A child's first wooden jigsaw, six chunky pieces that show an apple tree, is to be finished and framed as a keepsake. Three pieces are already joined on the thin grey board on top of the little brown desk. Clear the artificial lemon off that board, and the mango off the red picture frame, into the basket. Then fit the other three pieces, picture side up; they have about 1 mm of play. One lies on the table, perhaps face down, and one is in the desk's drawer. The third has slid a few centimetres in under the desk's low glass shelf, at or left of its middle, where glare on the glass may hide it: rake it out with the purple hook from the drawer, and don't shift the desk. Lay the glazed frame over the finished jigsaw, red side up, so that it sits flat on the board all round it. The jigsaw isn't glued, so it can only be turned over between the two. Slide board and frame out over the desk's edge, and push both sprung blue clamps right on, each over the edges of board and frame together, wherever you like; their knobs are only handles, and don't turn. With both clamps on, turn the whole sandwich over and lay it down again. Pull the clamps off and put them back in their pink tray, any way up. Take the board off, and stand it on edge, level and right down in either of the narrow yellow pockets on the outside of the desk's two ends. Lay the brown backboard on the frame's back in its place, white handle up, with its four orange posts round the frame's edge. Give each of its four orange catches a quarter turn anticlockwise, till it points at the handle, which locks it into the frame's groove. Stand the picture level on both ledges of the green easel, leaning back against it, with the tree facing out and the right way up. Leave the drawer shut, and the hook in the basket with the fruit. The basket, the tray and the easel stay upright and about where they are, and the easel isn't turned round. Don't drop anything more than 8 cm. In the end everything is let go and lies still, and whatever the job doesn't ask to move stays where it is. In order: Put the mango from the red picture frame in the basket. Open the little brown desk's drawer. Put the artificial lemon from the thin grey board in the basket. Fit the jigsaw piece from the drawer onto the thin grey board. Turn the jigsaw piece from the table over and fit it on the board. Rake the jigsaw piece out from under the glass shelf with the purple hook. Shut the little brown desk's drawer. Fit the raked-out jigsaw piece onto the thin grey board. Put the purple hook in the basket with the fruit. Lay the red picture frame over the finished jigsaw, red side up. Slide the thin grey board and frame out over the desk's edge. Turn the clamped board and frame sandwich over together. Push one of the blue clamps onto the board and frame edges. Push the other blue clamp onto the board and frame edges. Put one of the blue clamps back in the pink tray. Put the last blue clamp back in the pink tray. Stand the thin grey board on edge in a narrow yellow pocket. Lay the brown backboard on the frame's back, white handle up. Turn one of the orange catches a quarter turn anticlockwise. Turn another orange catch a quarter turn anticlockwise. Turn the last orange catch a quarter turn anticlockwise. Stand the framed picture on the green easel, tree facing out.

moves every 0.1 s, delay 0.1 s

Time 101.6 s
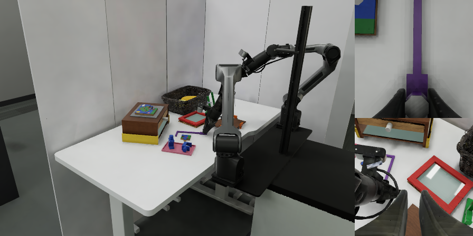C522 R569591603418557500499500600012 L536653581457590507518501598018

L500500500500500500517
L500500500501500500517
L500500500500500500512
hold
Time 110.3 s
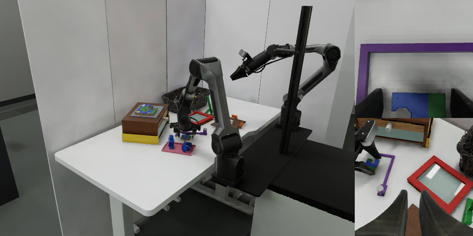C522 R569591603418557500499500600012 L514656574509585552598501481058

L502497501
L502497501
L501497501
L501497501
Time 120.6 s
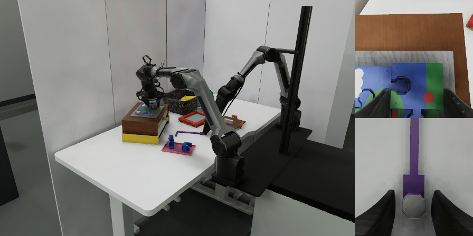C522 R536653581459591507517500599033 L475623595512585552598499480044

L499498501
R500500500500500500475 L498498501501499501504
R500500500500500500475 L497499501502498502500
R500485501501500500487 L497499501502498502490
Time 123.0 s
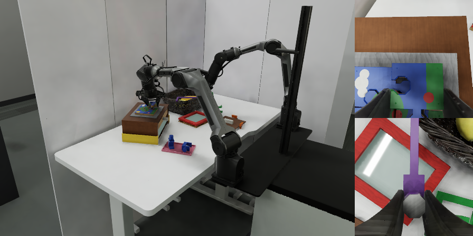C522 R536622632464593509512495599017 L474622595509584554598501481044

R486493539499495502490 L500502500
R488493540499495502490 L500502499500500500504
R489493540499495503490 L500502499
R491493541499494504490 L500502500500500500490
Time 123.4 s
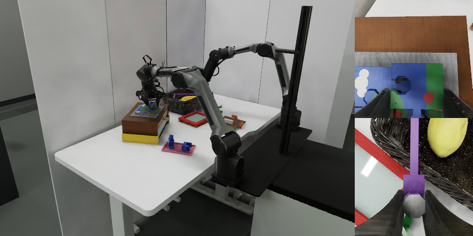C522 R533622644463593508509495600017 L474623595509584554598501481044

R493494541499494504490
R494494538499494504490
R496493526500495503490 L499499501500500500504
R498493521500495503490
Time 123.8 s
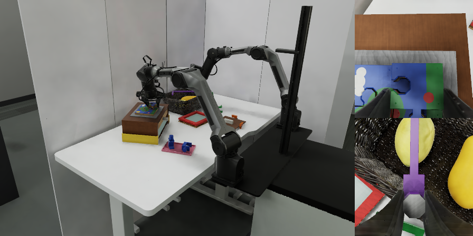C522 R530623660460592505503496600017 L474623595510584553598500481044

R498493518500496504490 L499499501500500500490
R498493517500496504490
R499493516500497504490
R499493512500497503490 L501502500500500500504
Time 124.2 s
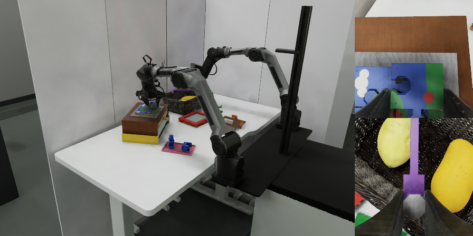C522 R530623666458591504499495600017 L474622595509584554598501481044

R499492510499498503490 L501502499
R498492508499498503490 L500502499500500500490
R498492508499498503490
R498492507500498503490
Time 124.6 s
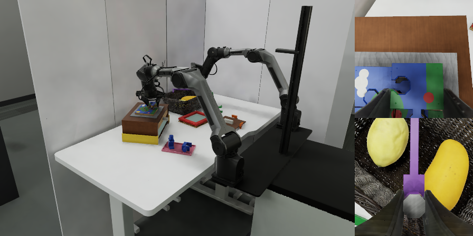C522 R531623670457590504498495600017 L474623595509584553598501481044

R499493507500498503490 L500501500500500500504
R498492504
R498492502 L500499500500500500490
R498492500
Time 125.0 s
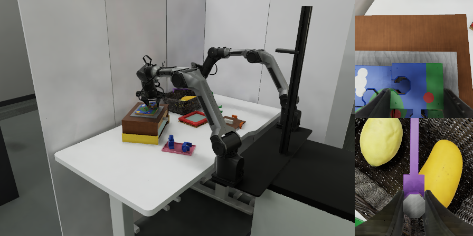C522 R531623672456590504497494600017 L474623595510584553598501481044

R498492499
R498492499 L500500500500500500504
R498492499
R498493499 L500499500500500500490
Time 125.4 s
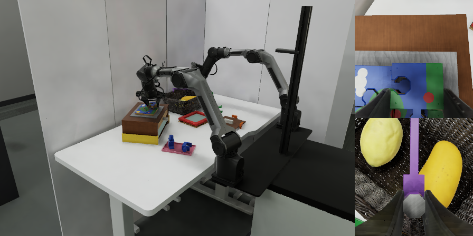C522 R531623672456590503496495600017 L474623595510584553598501481044

R499495499
R500497500 L500500500500500500504
R500498500
R500498500 L500500500500500500490
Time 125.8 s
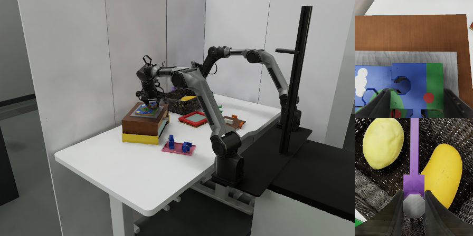C522 R530622672455589502496495600017 L474623595510584553598501481044

R500498500
hold
R500498500 L500500500500500500504
hold
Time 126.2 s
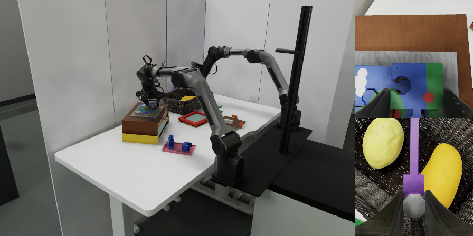C522 R530622672455589502496495600017 L474623595510584553598501481044

L500499500500500500490
hold
hold
R498511501500499497490 L501501500500501500504
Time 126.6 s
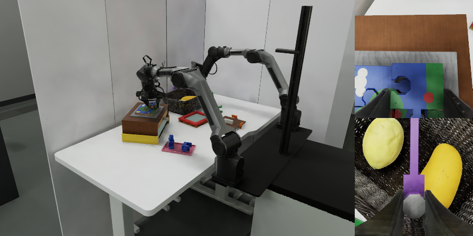C522 R530622672455589502496495600017 L474623595510584553598501481044

R497524502500498494490 L502501499
R497535504499497491490 L502501499500501500490
R499542504499498490490 L501502499
R500538503499498491490
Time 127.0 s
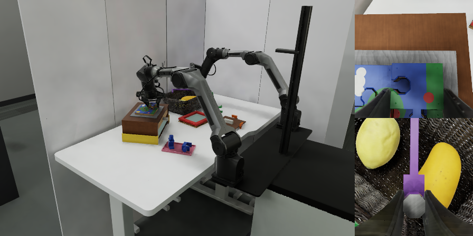C522 R530626674458591502494495600017 L474623595510584553598501481044

R500531501499498493490 L501500500500500500504
R499525500500498494490
R499522500500498494490 L500499500500500500490
R499520500500499495490
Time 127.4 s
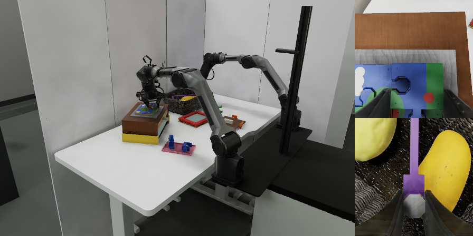C522 R530634675463593500493497600017 L474624595510584553598501480044

R499519499499499495490
R500519499499499495490 L500499501501500500504
R500518499500499495490
R500518498500499495490 L500499500500500500490
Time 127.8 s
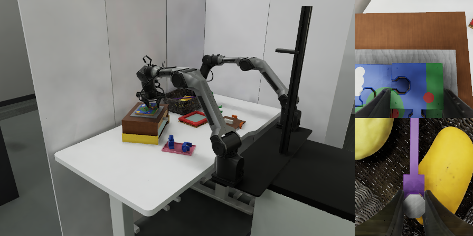C522 R529637676466594500491497600017 L474624595510584553598501480044

R500516498500499496490
R500513498499500497490 L500499500500500500504
R500512498
R500512497 L500499500500500500490
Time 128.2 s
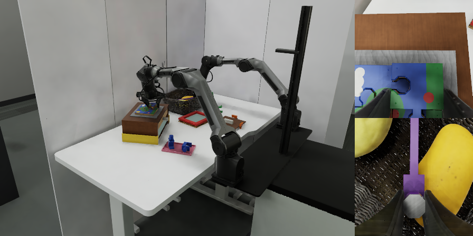C522 R529639676467595500490497599017 L474624595510584553598501480044

R501512497
R501512497
R501511497 L500499500500500500504
R500510498
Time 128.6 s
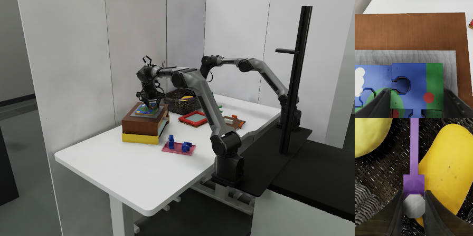C522 R529639676467595500491497600017 L474624595510584553598501480044

R500510498 L500499500500500500490
R501509498
R501509498 L500500500500500500504
R501509498
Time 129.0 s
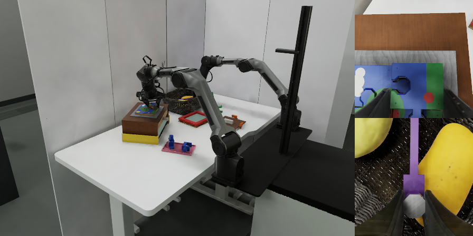C522 R529639676468595500491497600017 L474624595510584553598501480044

R501508498 L501500500500500500490
R500503499500500500514 L501501500
R500499499500500501511 L500502499
R500499499500500501508 L500503499500500500504
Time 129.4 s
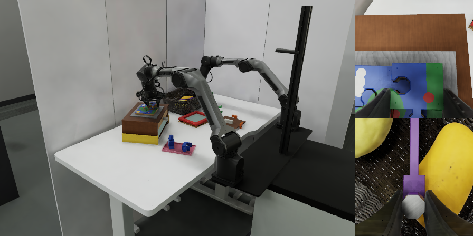C522 R529640675468595499491498600024 L474623595510584553598501480044

R499492502 L500504500
R500473502502501506500 L500506500500500500490
R502458501502502509500 L500507500
R502457501502502510500 L500507500
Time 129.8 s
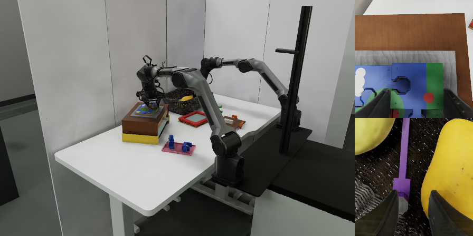C522 R530641674469595499491499600028 L474624595510584553598501480045

R501449496503504512500 L500506500
R502446494503506512500 L500506501
R503449494502506511500 L500506501
R509453488502512510500 L500505501
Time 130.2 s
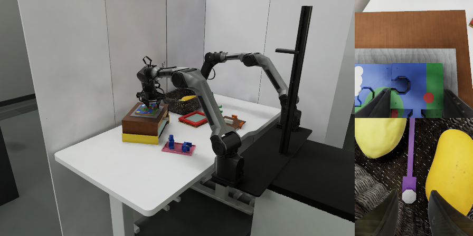C522 R531631672462593501495497600028 L474625595510584553598501480045

R516459480502517508500 L500504501
R523466475502520507500 L500504500
R525470473503520506500 L500504501
R520475481504516506500 L500504501
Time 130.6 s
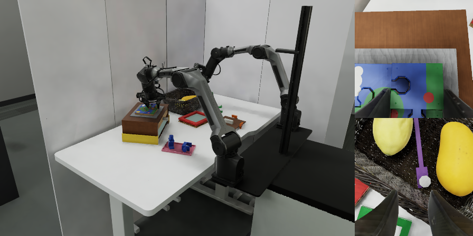C522 R537622664459591508512497599028 L474625595510584553598501480045

R522479482504515507500 L500503500
R525481480504514508500 L500503499
R526483478503514508500 L500503499
R527484477503513509500 L500503499
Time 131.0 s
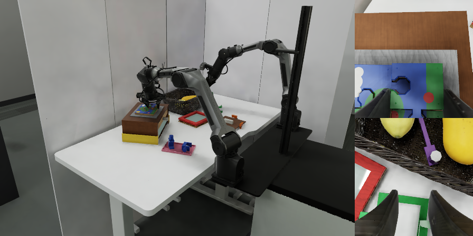C522 R544620657459590516527496596028 L474625595509584554598501480045

R527486477503512509500 L500503499
R526487479503511509500 L500502499
R517487486502508508500 L500502499
R514488490502506508500 L500502500
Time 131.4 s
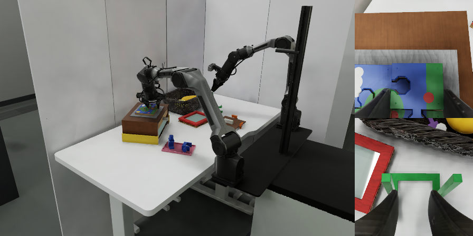C522 R554620647457587523541496591028 L474625595509584554598501480045

R513489491502505507500 L500502500
R512490491502504507500 L500502499
R510490492502504507500 L500502499
R508489494502503506500
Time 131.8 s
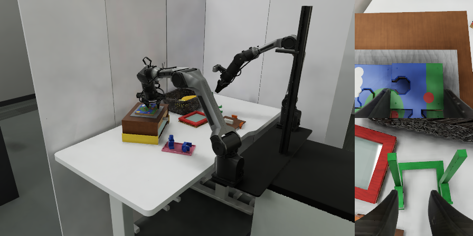C522 R559621643455586525546498589028 L474625595509584554598501480045

R507489496502502506500
R506489497502502505500
R505489497502502505500
R505489497502502506500
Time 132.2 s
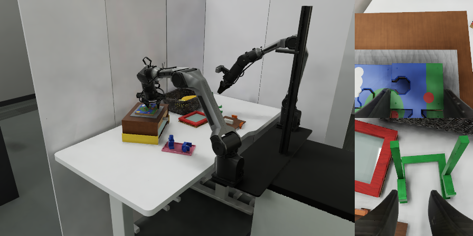C522 R562621641454585526548499588028 L474625595509584554598501480045

R504489497502502505500
R502489499502501505500
R500489501502501504500
R499488502503500504500
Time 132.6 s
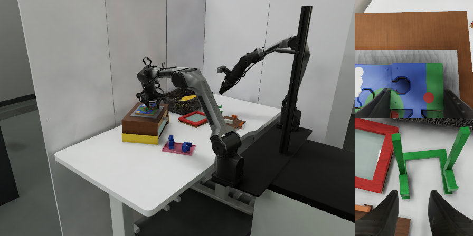C522 R563621639453584526550500587028 L474625595509584554598501480045

R499488503503500504500
R499488503503500504500
R499488503502500504500
R499490502502500503500
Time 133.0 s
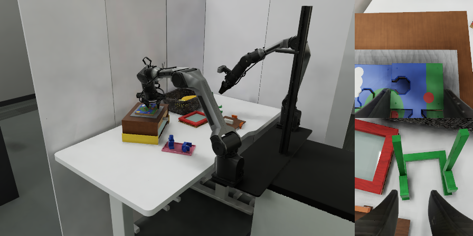C522 R563620639452583527549500587028 L474625595509584554598501481045

R499494501
R499497500
hold
hold
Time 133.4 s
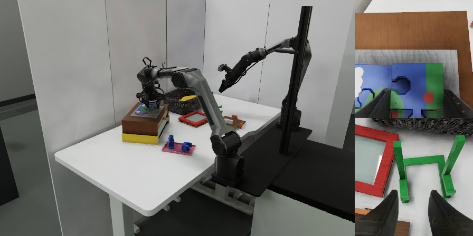C522 R563618639451582528549500587028 L474625595509584554598501481045

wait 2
L501494499499500499514
L501486499499500499511
L514484507500504500507
L525481515502508501500
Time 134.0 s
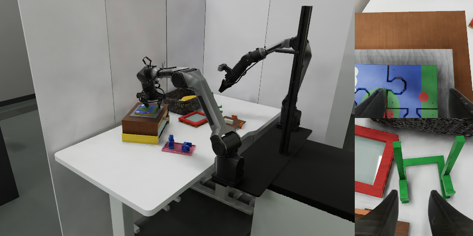C522 R563618640451582528549500587028 L475625595511584553598500480055

L533479521504510501500
L542480526505513502500
L544481527506514502500
L545482527507514502500
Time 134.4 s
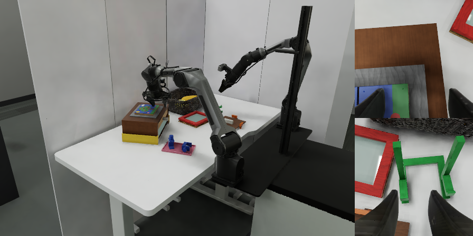C522 R563618640451582528549500587028 L484624599516584551596499471055

L534482521506510501500
L534487519506510501500
L536492519506510501500
L542496520506512501500
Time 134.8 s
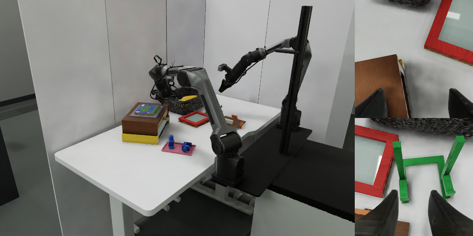C522 R563618640451582528549500587028 L494624603522583551592499461055

L533493518506509501500
L532496517506509501500
L532502516506509501500
L538508517506510501500
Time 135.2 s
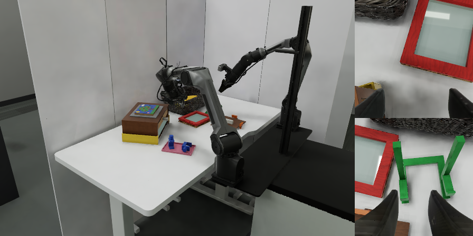C522 R563618640451582528549500587028 L506628607529582549587499451055

L530503515505508500500
L530505513505507500500
L531507511504507501500
L534511511504508501500
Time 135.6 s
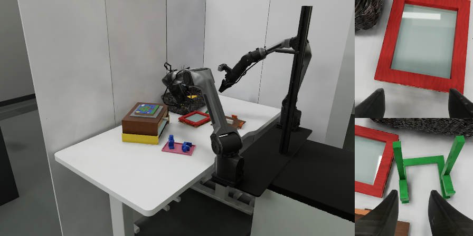C522 R563618640451582528549500587028 L515634608534582547582498443055

L529506510504507501500
L525504509505506501500
L521501508505505501500
L519500508505505501500
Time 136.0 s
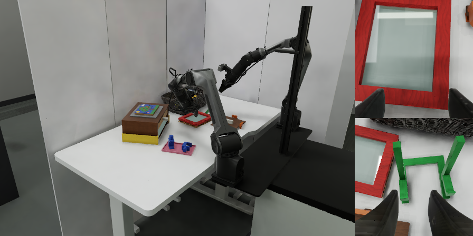C522 R563618640451582528549500587028 L524641608537582544578498437055

L518498508504504501500
L515497508504503501500
L513495508504503500500
L512494508504503500500
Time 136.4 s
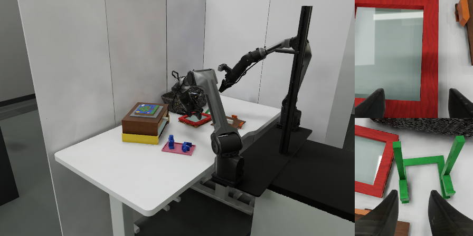C522 R563618640451582528549500587028 L529645608539582542575498434055

L511493508504502500500
L511493508504502501500
L511493508504502501500
L509492509504502501500
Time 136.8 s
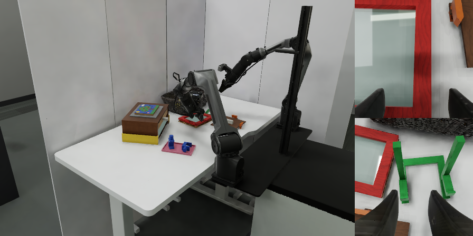C522 R563618640451582528549500587028 L531647608540582541574498433055

L507490509504501501500
L505488509504501500500
L504487509505501500500
L504487509505500501500
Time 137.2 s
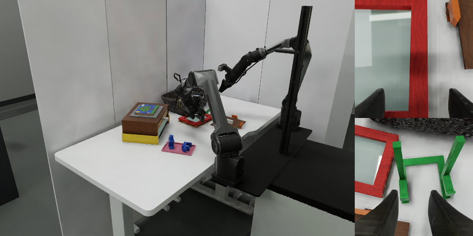C522 R563618640451582528549500587028 L532648608540582541573498432055

L503487508504500501500
L503488507504500501500
L502489505
L500491505
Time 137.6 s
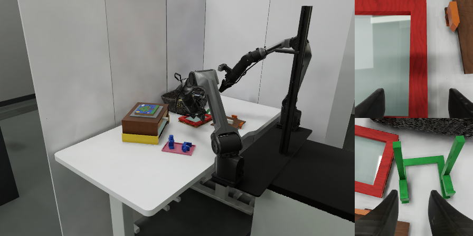C522 R563618640451582528549500587028 L533647609540581542573499432055

L499494503
L499497502
L499498501
hold
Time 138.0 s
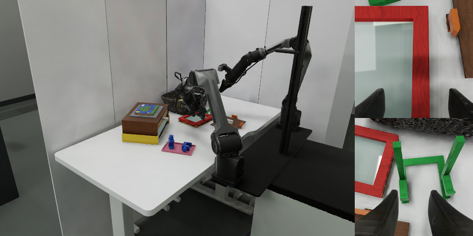C522 R563618640451582528549500587028 L533645610540581544573501432055

hold
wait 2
L508502508500500500485
L515504513499500500485
L519506515499500499492
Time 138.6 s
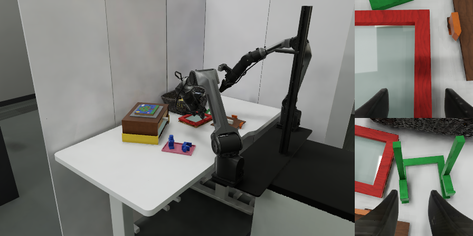C522 R563618640451582528549500587028 L534644611540580545573502431045

L516515510
L511519506
L507519505
L504516503
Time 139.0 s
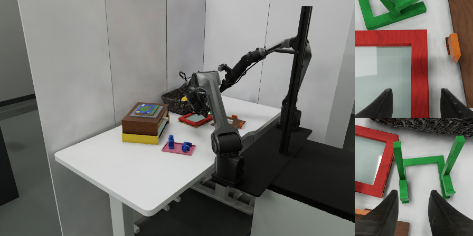C522 R563618640451582528549500587028 L539645615541579545572502431041

L503515501
L501515500
L501516499
L501517499
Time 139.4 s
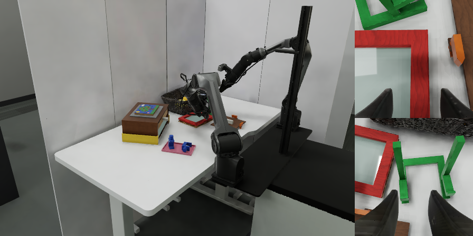C522 R563618640451582528549500587028 L540648616540580545573502431041

L502516499
L502513498
L502510498
L502509497
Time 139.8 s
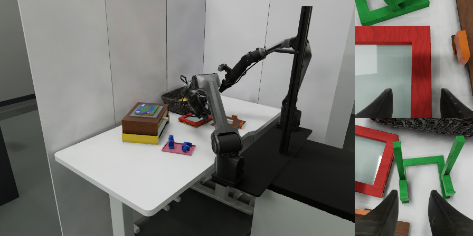C522 R563618640451582528549500587028 L540650617540580545573502432041

L502509497
L502509497
L502508497
L501505498
L500503498
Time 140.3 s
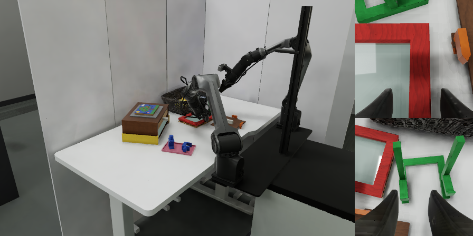C522 R563618640451582528549500587028 L540652617540580544573501432041

L500502498
hold
hold
hold
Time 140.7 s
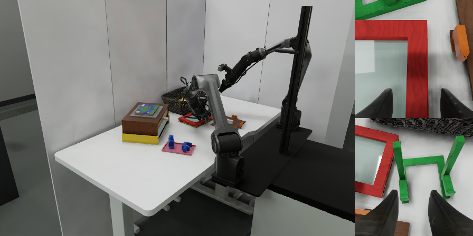C522 R563618640451582528549500587028 L541653616540580543573500432041

hold
hold
L500501501
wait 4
L499500500500500500467
L500500500500500500467
L500500500500500500481
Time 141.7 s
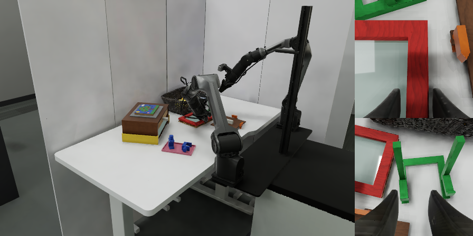C522 R563618640451582528549500587028 L540653616540580544573500432027

L500500500500500500490
L500500500500500500490
L500500500500500500490
L501489497
L502477495
L505464487
L507451483
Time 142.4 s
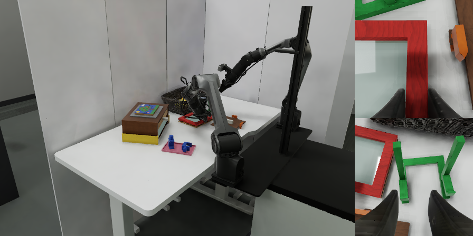C522 R563618640451582528549500587028 L541651615540581543573500432019

L507438486
L507431492503501500490
L500428497504500500490
L493426500504498501490
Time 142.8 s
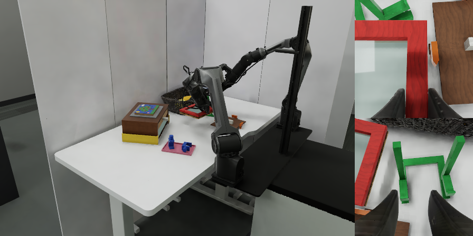C522 R563618640451582528549500587028 L542636611541580543573499432019

L479438498504495501490
L466451495503492501490
L462465494503491501490
L457476493502490502490
